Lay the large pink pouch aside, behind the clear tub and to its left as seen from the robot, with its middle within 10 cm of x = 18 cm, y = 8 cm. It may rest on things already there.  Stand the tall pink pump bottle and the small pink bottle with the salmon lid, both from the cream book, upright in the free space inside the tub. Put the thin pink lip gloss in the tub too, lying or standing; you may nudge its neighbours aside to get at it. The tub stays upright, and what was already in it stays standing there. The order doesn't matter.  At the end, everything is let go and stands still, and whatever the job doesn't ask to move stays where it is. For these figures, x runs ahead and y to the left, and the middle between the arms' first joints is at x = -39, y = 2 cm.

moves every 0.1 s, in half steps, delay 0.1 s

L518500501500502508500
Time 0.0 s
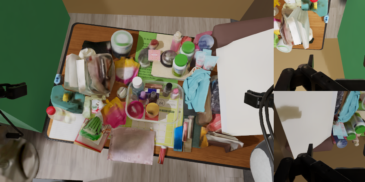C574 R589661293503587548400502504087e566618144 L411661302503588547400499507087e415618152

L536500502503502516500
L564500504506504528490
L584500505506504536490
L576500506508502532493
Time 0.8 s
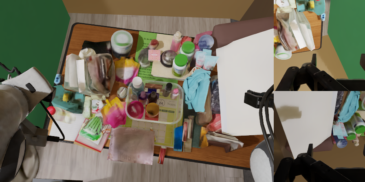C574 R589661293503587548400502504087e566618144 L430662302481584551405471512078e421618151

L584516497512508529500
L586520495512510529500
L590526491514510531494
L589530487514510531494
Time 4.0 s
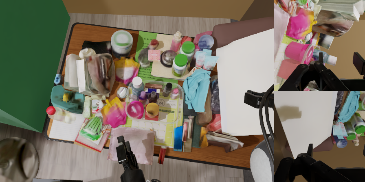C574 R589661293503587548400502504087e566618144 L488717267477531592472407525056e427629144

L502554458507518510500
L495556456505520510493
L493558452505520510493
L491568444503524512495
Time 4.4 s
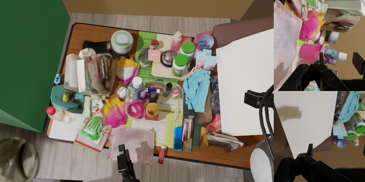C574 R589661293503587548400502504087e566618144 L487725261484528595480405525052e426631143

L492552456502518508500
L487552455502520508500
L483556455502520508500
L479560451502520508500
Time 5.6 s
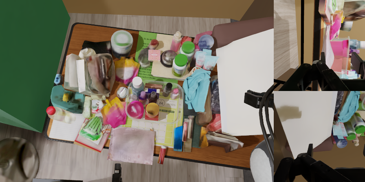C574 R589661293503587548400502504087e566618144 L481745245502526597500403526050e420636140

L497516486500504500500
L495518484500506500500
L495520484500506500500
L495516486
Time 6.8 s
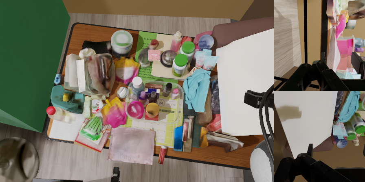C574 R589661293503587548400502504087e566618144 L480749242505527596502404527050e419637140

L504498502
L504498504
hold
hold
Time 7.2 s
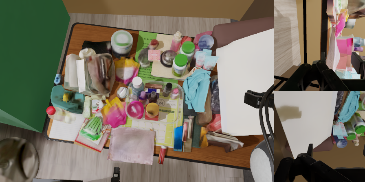C574 R589661293503587548400502504087e566618144 L480749242506526596501403526050e418637139

hold
hold
hold
L499506520
L500510538
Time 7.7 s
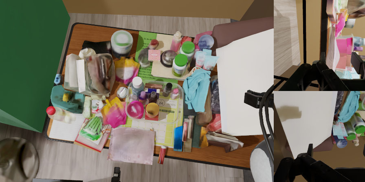C574 R589661293503587548400502504087e566618144 L481749243506526596501403526050e419639139

L498510542
L497512550502500502489
L497512548500500502489
L497512544500500502492
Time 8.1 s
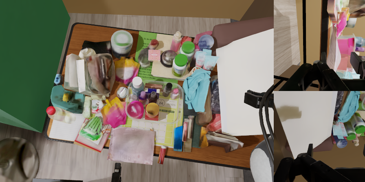C574 R589661293503587548400502504087e566618144 L481750247507526596501403526043e420642137

L496510540
L496508532
L495508526
L495506524
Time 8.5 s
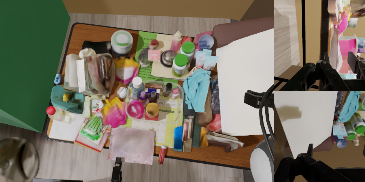C574 R589661293503587548400502504087e566618144 L482751252507525596501403525039e422647136

L493508524
L493508526
L493506524
L493506520
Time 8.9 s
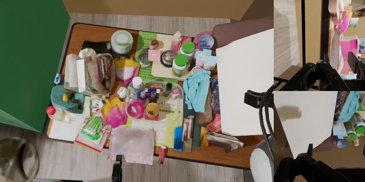C574 R589661293503587548400502504087e566618144 L482752254507525596501403525039e424649135

L493504514
L491504511
L490504507
L490502507
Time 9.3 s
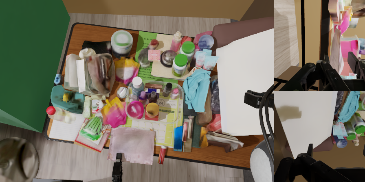C574 R589661293503587548400502504087e566618144 L482752256507525597501403525039e425651135

L492502506
L492502506
L494502504
L494502500
L496502498
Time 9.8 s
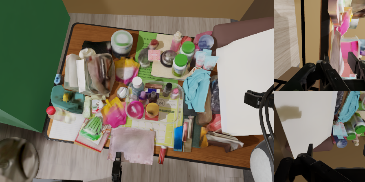C574 R589661293503587548400502504087e566618144 L482752257507525597502403525039e426651135

L498500496
L498500496
L498500496
L498500496
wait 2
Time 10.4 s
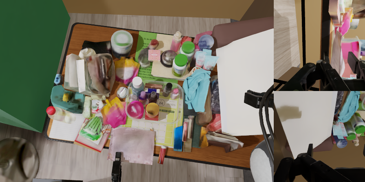C574 R589661293503587548400502504087e566618144 L481753257507526596502403526039e426650135

hold
hold
hold
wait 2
L502498500502500500461
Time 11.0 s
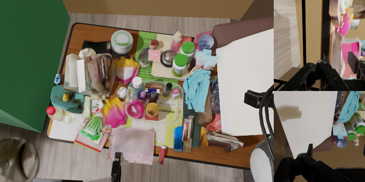C574 R589661293503587548400502504087e566618144 L481753257507526596502403526039e426650135

L502498500502500500461
L502498500502500500464
L502498500502500500474
L502498500502500500484
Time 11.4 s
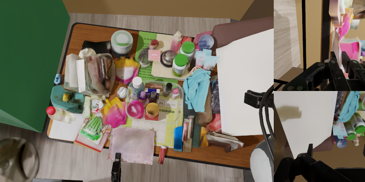C574 R589661293503587548400502504087e566618144 L481753257506526596502403526014e426650135

L502498500502500500487
L502498500502500500487
L502498500502500500487
hold
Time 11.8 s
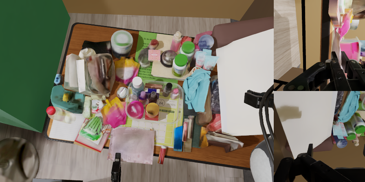C574 R589661293503587548400502504087e566618144 L481753257506526596502403526012e426650135

hold
hold
hold
L502476496
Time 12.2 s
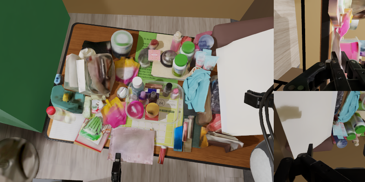C574 R589661293503587548400502504087e566618144 L481753257506525597502403525012e426650135

L500452492
L501410486
L499378482
L500360492490494505490
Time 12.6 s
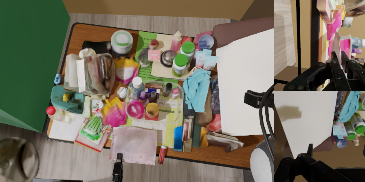C574 R589661293503587548400502504087e566618144 L485742256508521597499402521012e420644137

L496358502484490507490
L497366518480486509490
L502374528478484509490
L507382548478484509490
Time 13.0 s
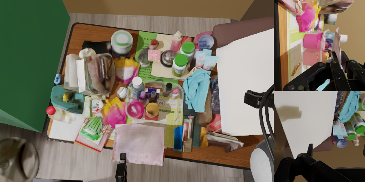C574 R589661293503587548400502504087e566618144 L488721256505524597497403524012e408631143

L514386561480486509490
L512410577482490507490
L509430586486496507490
L511444592486500505490e550488501
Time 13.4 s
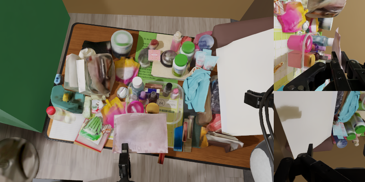C574 R589661293503587548400502504087e566618144 L490703265497534594496406534012e406623149

L508462574490502503490e546490499
L503476580488504503490
L503486584488506501490
L501488596486506501490
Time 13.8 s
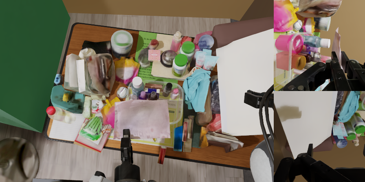C574 R589661293503587548400502504087e566618144 L492698275497538593496407538012e414621150

L497492580488504501490
L493494585488504501490
L497496588488506501490
L499498596488508501490
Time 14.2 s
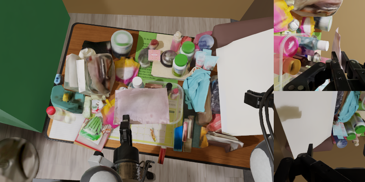C574 R589661293503587548400502504087e566618144 L491697286498542591495410542012e425620150

L501496580490506501490
L499496586490506501490e613484550
L503498588488506501490e616482564
L505502596486506497490
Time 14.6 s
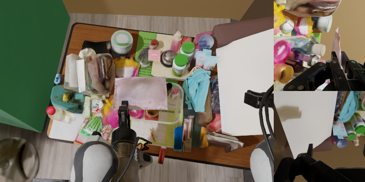C574 R589661293503587548400502504087e566618144 L490697298500546589496411546012e441620154

L504506578488504497490
L503510580488506499490
L507514584486508499490
L507514594486508499490
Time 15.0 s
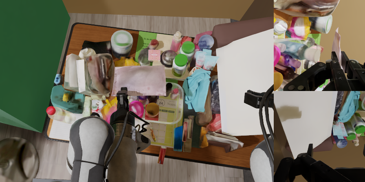C574 R589661293503587548400502504087e566618144 L490697309501550587495414550012e456619163

L506512578488506499490
L505518582482506497490
L507524580476508497490
L509526580472510496490
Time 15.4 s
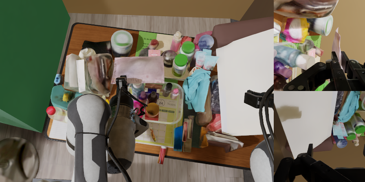C574 R589661293503587548400502504087e566618144 L489699321501554584495416554012e467617176

L510522566476510493490e490428637
L509520558475508491490e470428634
L511520549477508491490
L510520543480508493490
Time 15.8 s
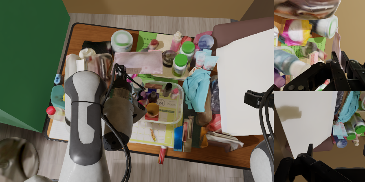C574 R589661293503587548400502504087e566618144 L488703330503563577495423563012e466608194

L508516542482506495490
L506514538484506495490
L506508528488506497490
L503506526490506497490
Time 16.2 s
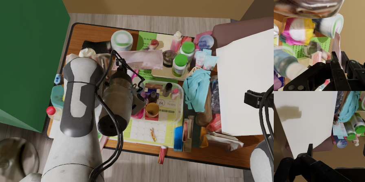C574 R589661293503587548400502504087e566618144 L489705334505568573495427568012e462602204

L501506524490504497490
L499506526490504497490
L500506528490504497490
L499504524492504496490
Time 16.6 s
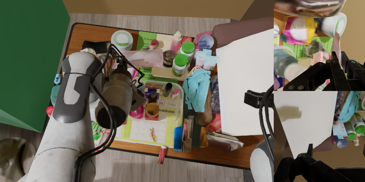C574 R589661293503587548400502504087e566618144 L489706336505571570495430571012e457599210

L499500520494504498490
L499498516496504498490
L499496512
L499496512
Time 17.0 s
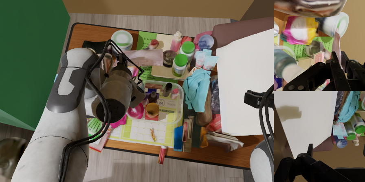C574 R589661293503587548400502504087e566618144 L490707338506573568494432573012e454597214

L497496512
L495496510
L496498508
hold
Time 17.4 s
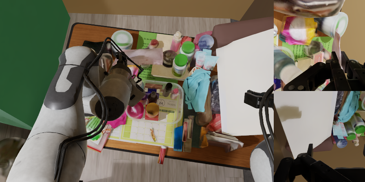C574 R589661293503587548400502504087e566618144 L489707339506573568495432573012e453597216

hold
hold
L502500498
L502498498
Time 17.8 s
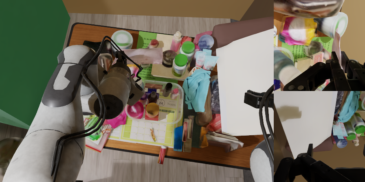C574 R589661293503587548400502504087e566618144 L489707339507573568495433574012e452597216

hold
hold
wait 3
L498522498
L498546498
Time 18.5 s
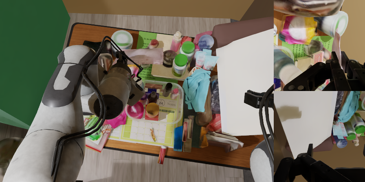C574 R589661293503587548400502504087e566618144 L490707339508573567495433574012e453597217

L494576498498500500490
L488590501
L486578503500494502490
L486572503502492502490
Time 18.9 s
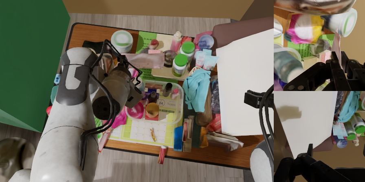C574 R589661293503587548400502504087e566618144 L490715338511575566497434575012e462602218

L492562504504492502490
L496548506504492500490
L496544506504494500490e562556498
L496538506504494498490e550548501
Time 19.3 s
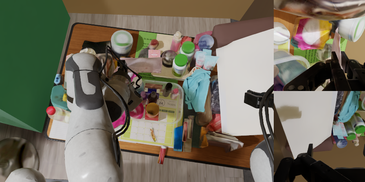C574 R589661293503587548400502504087e566618144 L490724338509575566497434575012e474611219

L494536506504496498490
L492528504
L492526504
L494522506
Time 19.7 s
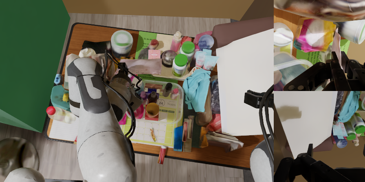C574 R589661293503587548400502504087e566618144 L489728338509574567496433575012e479616219

L496522504
L496524504
L496518504
L496514506e508510506
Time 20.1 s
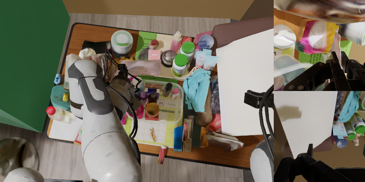C574 R589661293503587548400502504087e566618144 L489731337509574567497433574012e482619219

L498508506e502504504
L498504504
L496504502
L496502502
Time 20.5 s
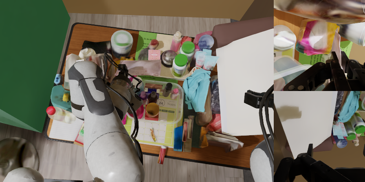C574 R589661293503587548400502504087e566618144 L489731338509574567497433574012e483620219

L496504500
hold
hold
hold
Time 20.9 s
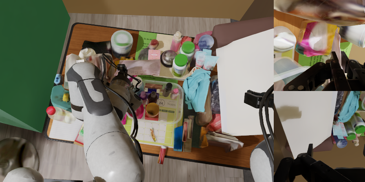C574 R589661293503587548400502504087e566618144 L489732338509573567496433574012e483621219

hold
hold
L502498500500500500528
L502498500500500500528
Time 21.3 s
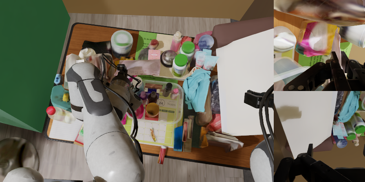C574 R589661293503587548400502504087e566618144 L489732338509573568496433574012e483621219

L502498500500500500527
L502498500500500500518
L502498500500500500508
hold
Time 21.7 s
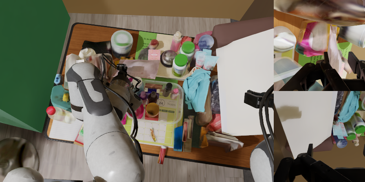C574 R589661293503587548400502504087e566618144 L489732338509573568496433574040e483621219

hold
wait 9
R491508519496496500500 L497484486
R480516537494494498500 L497468474
R467526560490490499500 L494456464
